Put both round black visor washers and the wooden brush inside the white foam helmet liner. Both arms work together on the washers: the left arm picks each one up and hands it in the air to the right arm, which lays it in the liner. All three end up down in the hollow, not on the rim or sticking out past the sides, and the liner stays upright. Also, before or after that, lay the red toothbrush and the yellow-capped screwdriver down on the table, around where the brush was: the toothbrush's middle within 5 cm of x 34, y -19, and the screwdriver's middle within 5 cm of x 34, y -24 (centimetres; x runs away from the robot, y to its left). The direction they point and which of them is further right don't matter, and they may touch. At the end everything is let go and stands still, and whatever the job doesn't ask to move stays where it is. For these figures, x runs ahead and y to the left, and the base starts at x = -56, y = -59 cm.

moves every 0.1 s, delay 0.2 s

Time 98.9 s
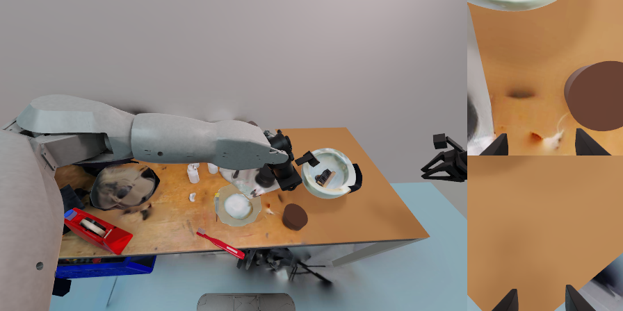C549 R659613327470593523563501578028e675551206 L549626326540591505522496403041e422555309 E500548

L473497493500504499500e472504486
L475496493501504499500e472507484
L473496489501506497500
L465502479499509497500
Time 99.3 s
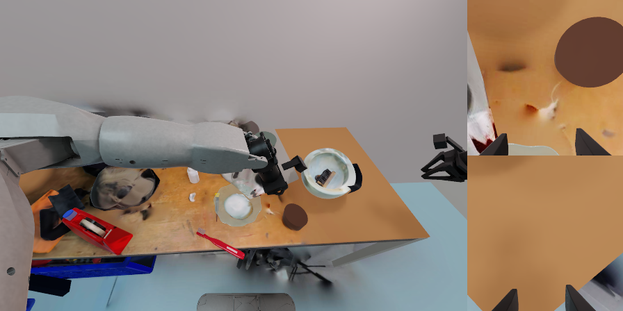C549 R659613327470593523563501578028e675551206 L539625322543590503513497401041e410553304 E500548

L473500491500504499500e473508481
L476494495501504498495e473512480
L474493491501506497495
L463504479498508498500
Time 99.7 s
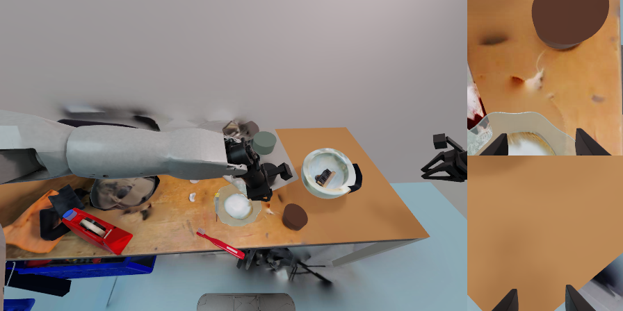C549 R659613327470593523563501578028e675551206 L528625318545589499503497400040e399554297 E500548

L474501489500504499500e475511476
L477495494502504498500e476516475
L474498490501507497500e473516470
L464510477497509498500
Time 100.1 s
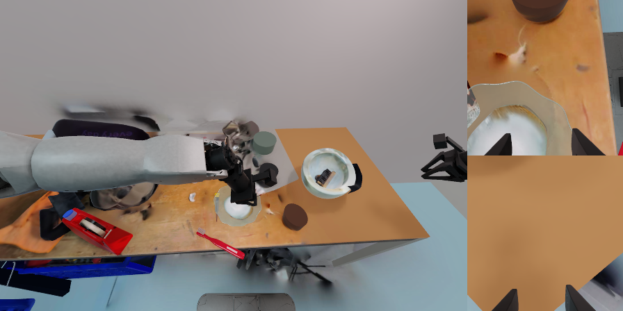C549 R659613327470593523563501578028e675551206 L518625313547588495494498400036e389556288 E500548

L474507488499503499500
L477502492501503498500e480510473
L475499490502507497500e478513468
L466506482500509497500
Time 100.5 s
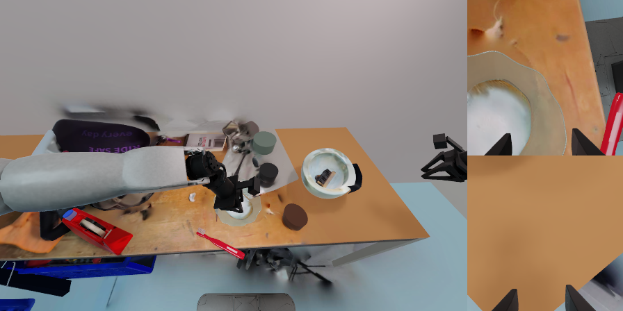C549 R659613327470593523563501578028e675551206 L507628308548587490485496401036e379561278 E500548

L472513484497504499500
L477507489499504498500e485511472
L477504490501507497500e485514469
L467511484501509497500e481512460
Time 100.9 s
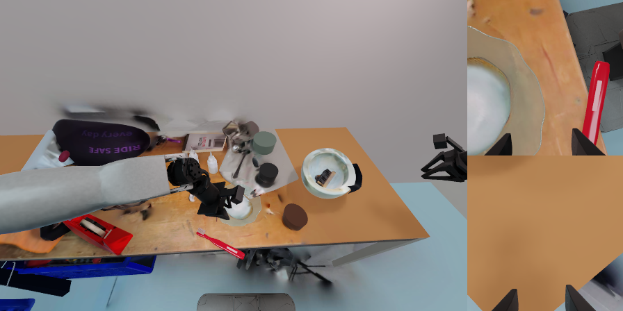C549 R659613327470593523563501578028e675551206 L497631303549586485476497403036e372564267 E500548

L471517481497505499500e485510468
L476515484498504499500
L479512485500506498500
L481509490501505498500
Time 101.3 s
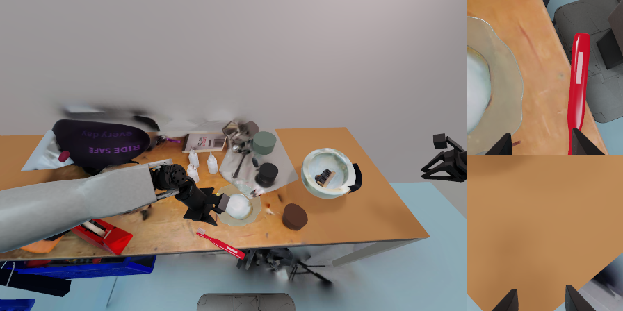C549 R659613327470593523563501578028e675551206 L487635299550584481466498406036e367568257 E500548

L484512490499503499500e494506480
L489513490500504499500e496510484
L493514488499504498500e498510487
L497516488
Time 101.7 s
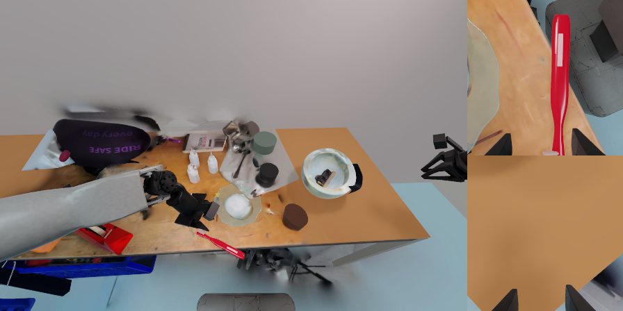C549 R659613327470593523563501578028e675551206 L481638296551584479460502409036e364568251 E500548

L500512493
L503508496
L503504499
L504503499
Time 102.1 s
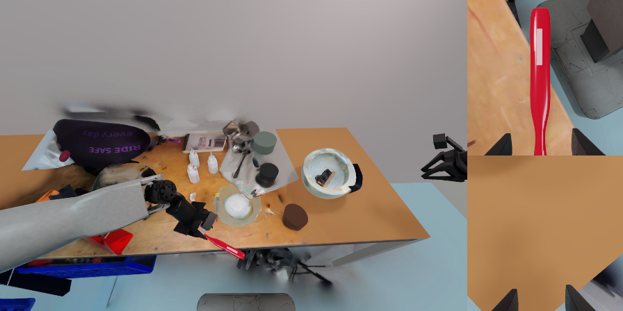C549 R659613327470593523563501578028e675551206 L480644292551583475457499410036e364572248 E500548

L505503500
L505505499
L504504499e502507500
L503502499e502507499
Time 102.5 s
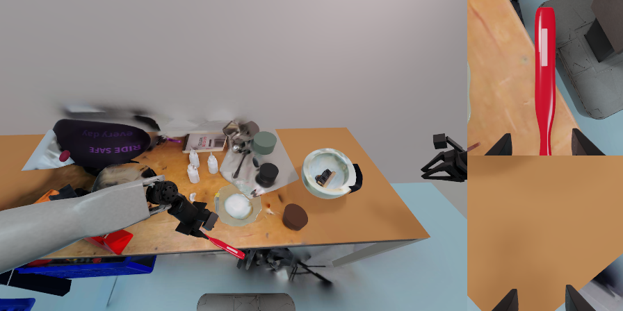C549 R659613327470593523563501578028e675551206 L481645292551583476457500410036e364573249 E500548

L504503497
L502504495
hold
L501498501
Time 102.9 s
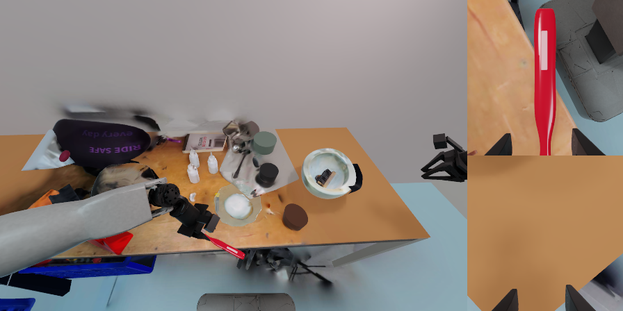C549 R659613327470593523563501578028e675551206 L482647291551582476457501410036e365575248 E500548

L501498502
L500498501
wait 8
L502502499500501500500
L504505498
L507513496501502500500
L510520493
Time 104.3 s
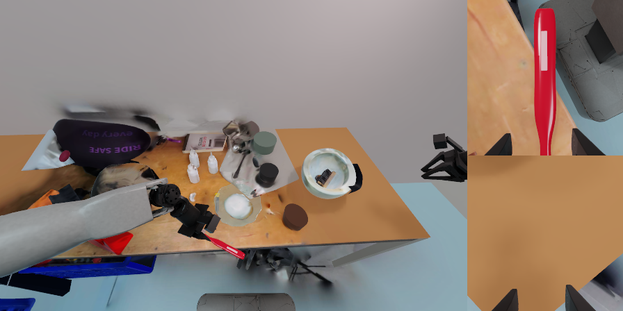C549 R659613327470593523563501578028e675551206 L482647292551583476457501410036e365575249 E500548

L511522492499502500500
L511519493
L510515496
L506509497
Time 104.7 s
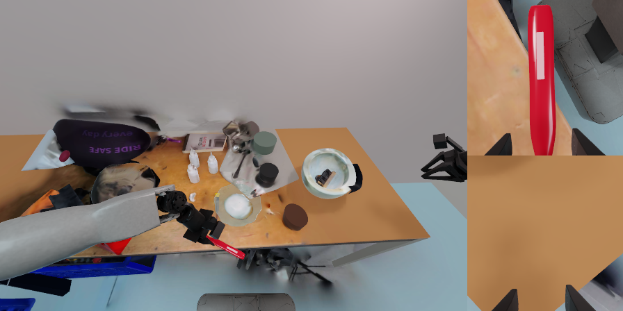C549 R659613327470593523563501578028e675551206 L485655289550583475455501411036e367579251 E500548

L505507497e504510499
L505506498e504510498
L505508495
L504509493
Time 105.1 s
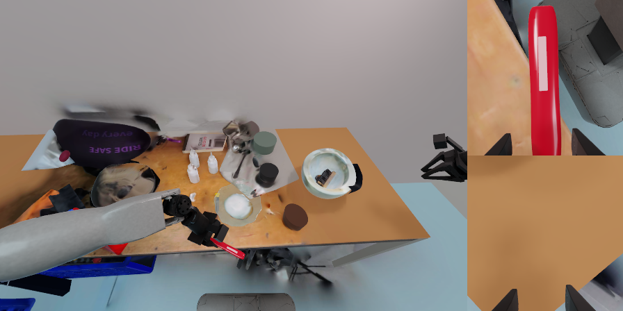C549 R659613327470593523563501578028e675551206 L488658289551583476455502411036e369582252 E500548

L502505498
L503504499
L504505498
L503504498
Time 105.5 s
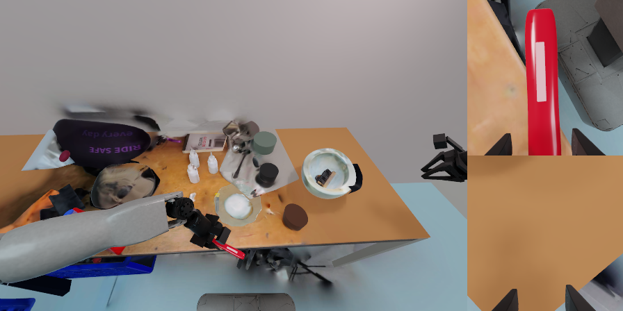C549 R659613327470593523563501578028e675551206 L489661288551583475454501411036e370585252 E500548

L502502498
L501501500
L501501500500500501493
L500500500500501501493
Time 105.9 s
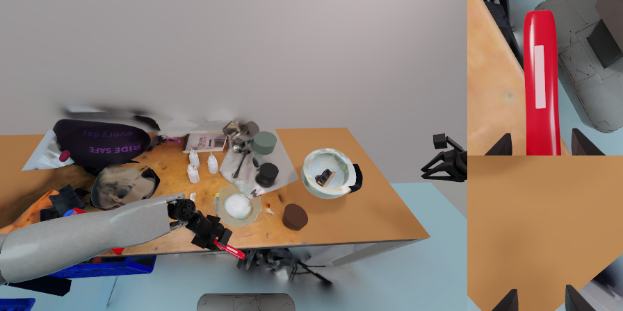C549 R659613327470593523563501578028e675551206 L490662287551582475454501411036e371585252 E500548

L500499499500501500486
L500499500500500500486
L500499500500500500486
L500499500500500500488
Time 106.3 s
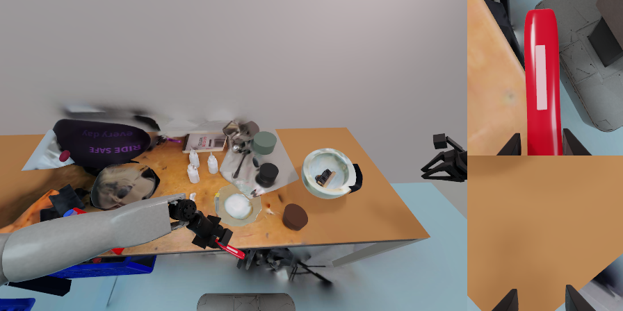C549 R659613327470593523563501578028e675551206 L490663287550583475454501411023e371586253 E500548

L500499500500500500493
L499499500500500500493
L499499500500500500493
hold
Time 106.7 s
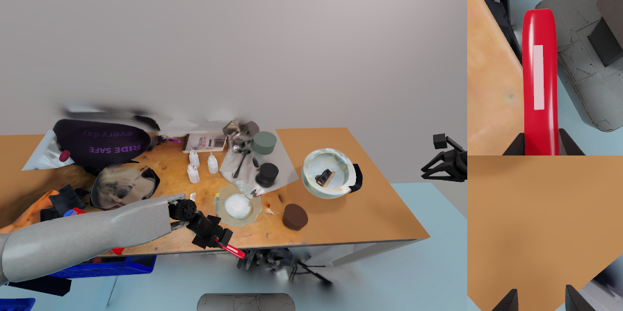C549 R659613327470593523563501578028e675551206 L490663287550583475454501411020e371586253 E500548

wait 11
L500496500
L499493500
L497486501
L496481502
L495477503
L495476505
L497481503
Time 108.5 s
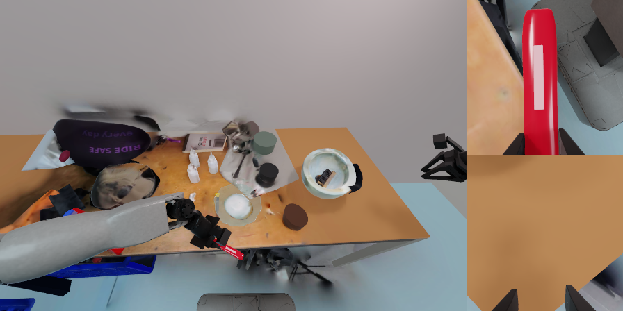C549 R659613327470593523563501578028e675551206 L489660287550583474454500411020e370584252 E500548

L498486501
L499492500
L500494499
L501496499
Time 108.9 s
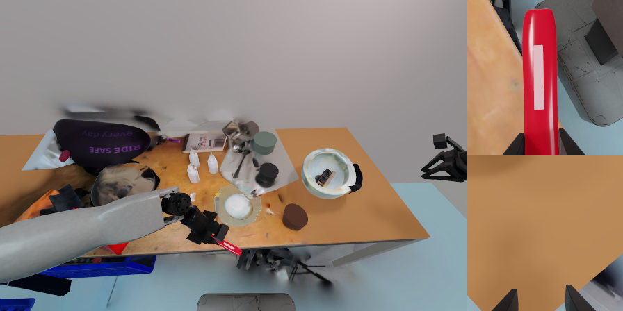C549 R659613327470593523563501578028e675551206 L488655288550583475454501411020e369582251 E500548

L501496499
L501495499
L501496499
L501496500
L501496500
L501496500
L501496499
L501496499
L501496500
L501496500
L497496502
L492497504500498500490
L481498509500495500490
L472499514500493500490
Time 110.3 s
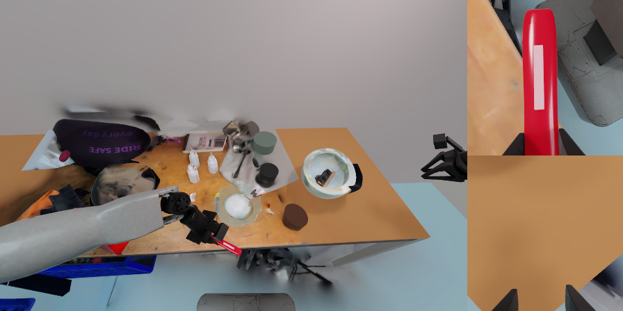C549 R659613327470593523563501578028e675551206 L487654288550583475454500411020e368581250 E500548

L465499518500491500490
L463500519501491500490
L465500516500492500490
L466500516500492501490
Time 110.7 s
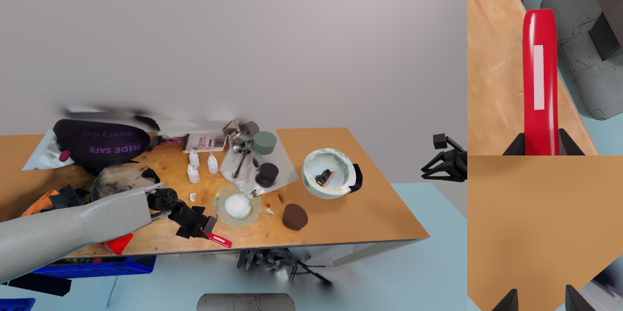C549 R659613327470593523563501578028e675551206 L477653293552583479462501408020e364576245 E500548

L465499518500491501490
L464499518501491500490
L463500519501491500490
L463500518500491500490
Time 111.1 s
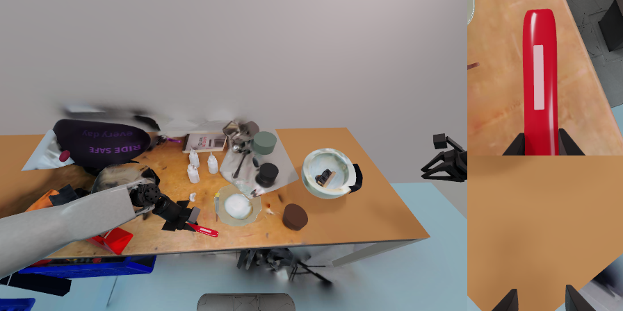C549 R659613327470593523563501578028e675551206 L465653300554583485472500404020e361571239 E500548

L464499518500491500490
L463499518500491500490
L463499518501491501490
L464500518501491501490
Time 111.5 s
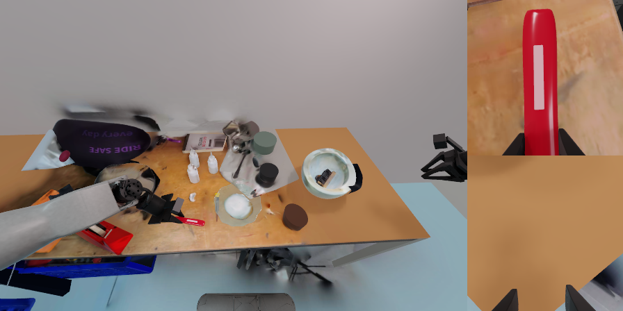C549 R659613327470593523563501578028e675551206 L451653307556582491483500401020e359567233 E500548

L467502516500492500490
L471504515500493500490
L477504512500494500490
L484506508501496500490
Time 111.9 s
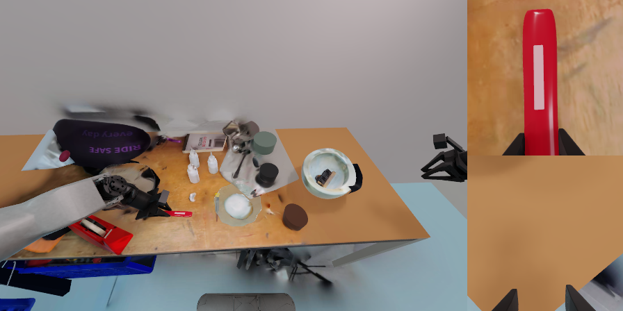C549 R659613327470593523563501578028e675551206 L439654314556583497494500400020e357565230 E500548

L488508506501497500490
L490509504
L494508502
L498508501
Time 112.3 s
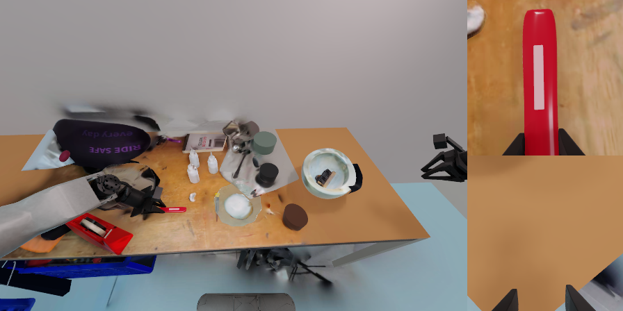C549 R659613327470593523563501578028e675551206 L432656317556583501499501400020e357564229 E500548

L500509500
L501508499
L501507499
L500507499
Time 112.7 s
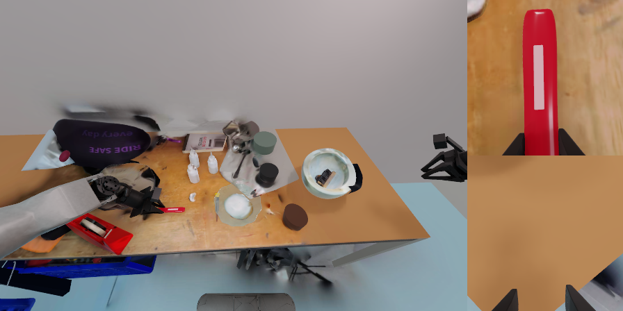C549 R659613327470593523563501578028e675551206 L431658318556583501500501400020e357565230 E500548

L500506500
L500505500
L500503500500499500514
L500502500500499500513
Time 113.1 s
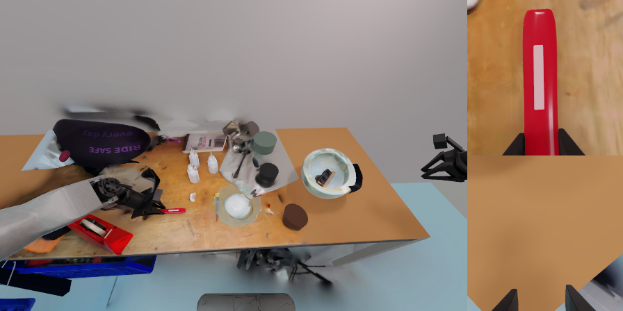C549 R659613327470593523563501578028e675551206 L431660318556583501500501400020e358566230 E500548

L500501499500500500511
hold
hold
hold
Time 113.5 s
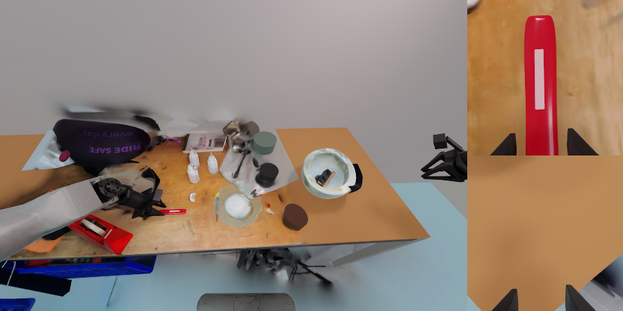C549 R659613327470593523563501578028e675551206 L431661318556583502501501400031e358566230 E500548

hold
hold
hold
hold
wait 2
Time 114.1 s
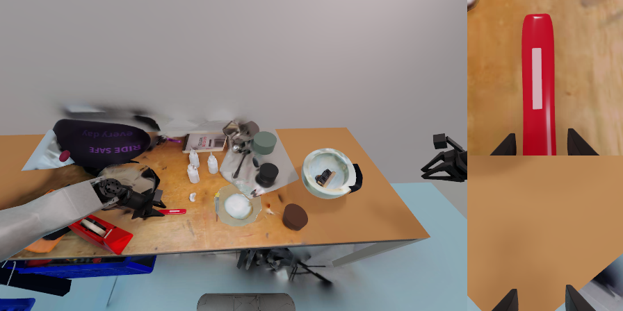C549 R659613327470593523563501578028e675551206 L431661318556583501501501400031e358566230 E500548

L499495500
L498491500
L497485500501501500507
L496481500502502500507
L498478501504504499511
L500476504506505499508
L504480503508508498511
L508483502510510498508
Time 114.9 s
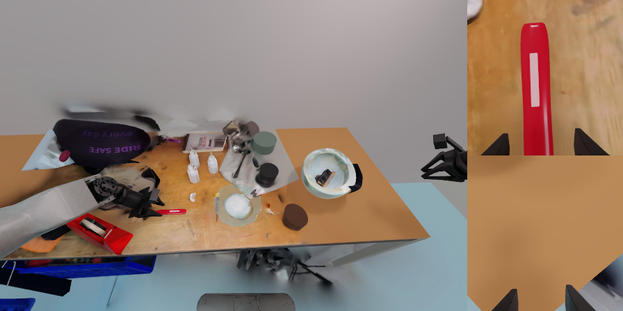C549 R659613327470593523563501578028e675551206 L431655318558582503497506400043e357564228 E500548

L512489503512511498508
L515492504513512497505
L516494504513513496506
L516496503513513497500
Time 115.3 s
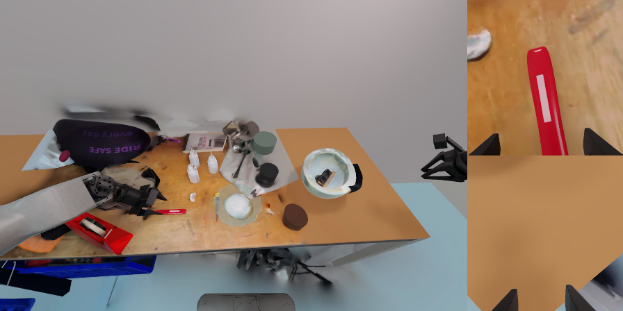C549 R659613327470593523563501578028e675551206 L434651319561579506484519403052e357563227 E500548

L518496503513513497506
L519495503513513497500
L519496503513513496506
L518497503513513496505
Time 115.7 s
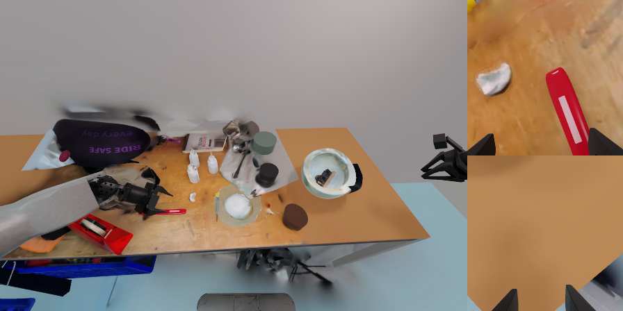C549 R659613327470593523563501578028e675551206 L440649321565575510469539413058e357564229 E500548

L518497503512513497506
L517497503512513497500
L517496503513513497506
L517497503513512497505
